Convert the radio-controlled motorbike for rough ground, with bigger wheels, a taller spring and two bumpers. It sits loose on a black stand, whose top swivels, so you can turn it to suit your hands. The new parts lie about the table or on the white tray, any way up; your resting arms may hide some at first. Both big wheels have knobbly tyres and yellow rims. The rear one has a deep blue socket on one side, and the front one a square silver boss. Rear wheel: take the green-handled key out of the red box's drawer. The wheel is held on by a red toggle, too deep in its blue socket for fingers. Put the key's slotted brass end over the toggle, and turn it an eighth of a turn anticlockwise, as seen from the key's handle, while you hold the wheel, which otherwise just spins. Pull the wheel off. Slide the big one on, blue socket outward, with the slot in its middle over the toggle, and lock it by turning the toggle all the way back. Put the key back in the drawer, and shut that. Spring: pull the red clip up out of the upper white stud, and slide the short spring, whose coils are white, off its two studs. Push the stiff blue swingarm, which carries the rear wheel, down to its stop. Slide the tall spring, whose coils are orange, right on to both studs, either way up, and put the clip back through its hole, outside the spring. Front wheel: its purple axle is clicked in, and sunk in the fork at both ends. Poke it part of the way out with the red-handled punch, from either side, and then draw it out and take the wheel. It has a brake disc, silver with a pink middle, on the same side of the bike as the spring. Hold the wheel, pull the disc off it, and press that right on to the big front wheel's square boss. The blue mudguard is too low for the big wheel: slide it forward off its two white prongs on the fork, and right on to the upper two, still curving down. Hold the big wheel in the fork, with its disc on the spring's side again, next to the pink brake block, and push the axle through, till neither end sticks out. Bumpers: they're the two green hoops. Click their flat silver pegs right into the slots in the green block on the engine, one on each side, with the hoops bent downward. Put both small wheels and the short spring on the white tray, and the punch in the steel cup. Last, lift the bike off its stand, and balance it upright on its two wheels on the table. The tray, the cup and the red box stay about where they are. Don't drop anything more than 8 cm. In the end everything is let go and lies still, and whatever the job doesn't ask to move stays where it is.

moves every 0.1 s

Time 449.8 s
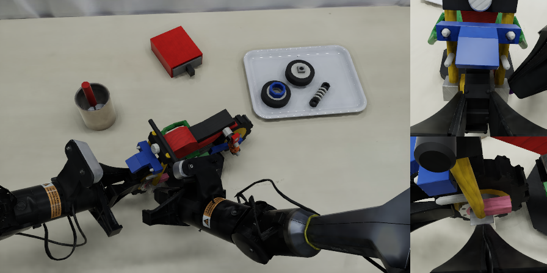C563 R480665308433559545574551543000 L470662314573550546554499416021

R505503490 L497502502
R504502492 L497502502
R503501494 L497501503
R502500494 L497501503
R502500494 L496502503
R502501494 L496502503
R502501494 L496501503
R502501494 L496501503
R502501494 L497502503
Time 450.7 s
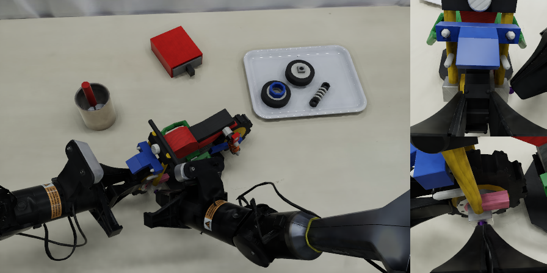C563 R481666307433560545574551543000 L470662314573550546554499416021

R502501494 L496502503
R502500495 L496501503
R502500497 L496501503
R501500498 L496502503
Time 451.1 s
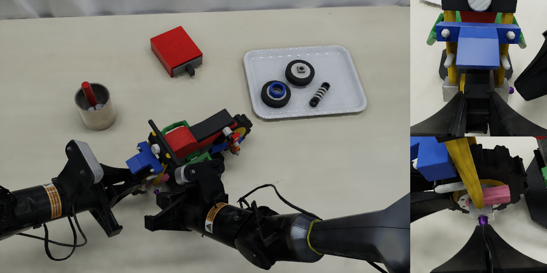C563 R481666306433560544574551544000 L470662314573550546554499416021

R501500498 L496502503
R501500498 L497502503
R501500498 L496501503
R501500498 L496501503
L496502503
L496502503
L496501503
L496501503
L496502503
R499500503 L496502503
R498499506 L496501503
R498499507 L496501503
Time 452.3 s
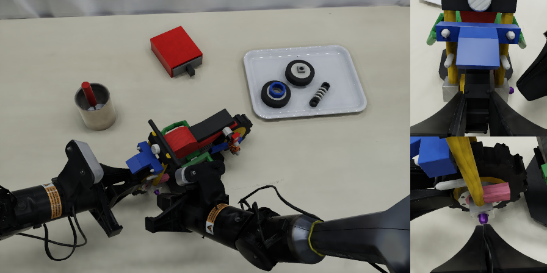C563 R481666306433560544574550544000 L470662314573550546554499416021

R496498508 L496502503
R495498510 L496502503
R495500509 L496501503
R496502508 L496501503
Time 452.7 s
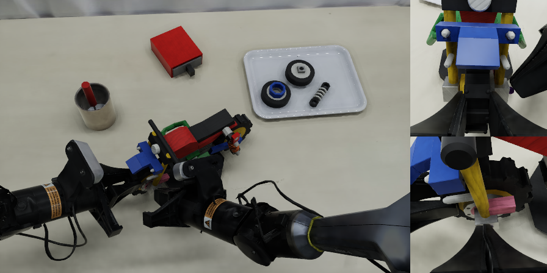C563 R480664308432558545573551545000 L470662314573550546554499416021

R496504508 L496502503
R497504507 L496502503
R497504506 L496501503
R498504505 L497501503
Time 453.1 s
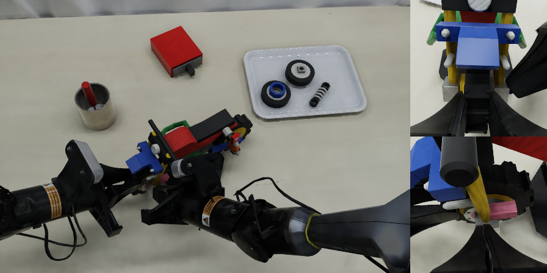C563 R479664309432558544573551545000 L470662314573550546554499416021

R498504505 L497502503
R498504505 L497502503
R498504505 L497501503
R498504505 L496502503
R499504504 L497501503
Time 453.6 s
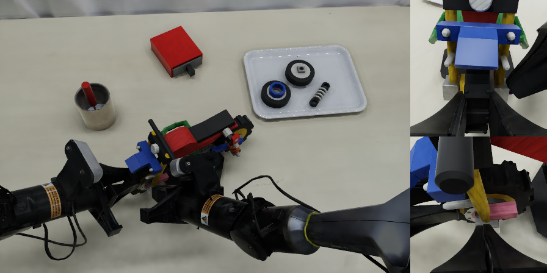C563 R479664309432559544573551545000 L470662314573551546554499416021

R500503503 L498501502
R500503503 L498501501
R500503503 L498501501
R500503503 L498501502
R500503503 L498501502
R500503503 L498501501
R500503503 L498501501
R500503503 L498501502
R500503503 L498501501
R501503503 L498501501
R508497498 L498501501501500501540
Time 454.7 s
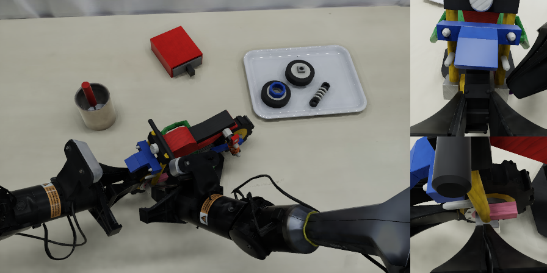C563 R479664309432559544573551545000 L470662314573550546554499416028

R514491494 L499501501501500501540
R518489490 L496502504501499502540
R516492491 L493504507501497503540
R514493490 L492504508501497504532
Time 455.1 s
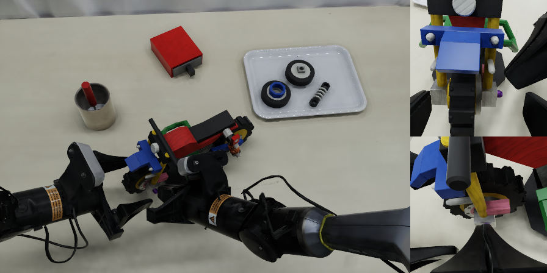C563 R482661308432559544574551544000 L472662312575549544551498414091

R513493490 L491504508501497504514
R513493490 L491504508501496503500
R512495490 L491504508501496504500
R511496490 L491504508501497504500
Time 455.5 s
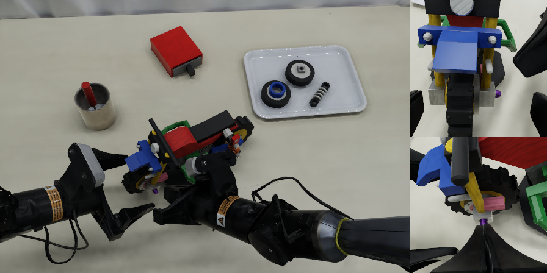C563 R485659307433559545574551544000 L472662312575549544551498414099

R510496490 L491504509501496504500
R510496491 L490504509501496504500
R509496491 L490504509501496504500
R507498492 L490504510501496504500
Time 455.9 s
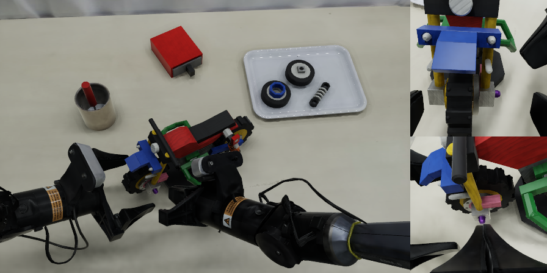C563 R487657306433559545574551543000 L472662312576549544551498414099

R505500493 L490504509501496504500
R504501493 L490504509501496504500
R504501493 L490504509501496504500
R504501493 L490504510501496504500
R504501493 L490504510501496504500
R504501493 L491504509501497503500
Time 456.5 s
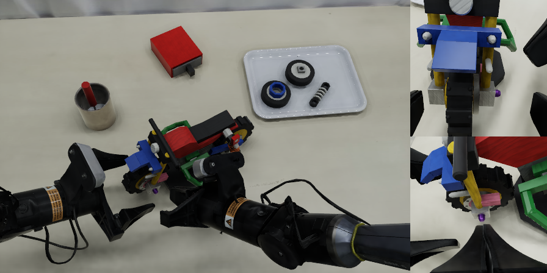C563 R487657306433559545574551544000 L472662312575549544551498414099

R503501495 L492503508501497503500
R502500496 L492503508501497503500
R502500496 L493504508501497503500
R502500496 L493504508501497503500
R502500496 L493503508501497503500
R502500496 L492503508501497503500
R502500496 L492503508501497503500
R502500496 L492503508501497503500
R502500496 L493503508501497503500
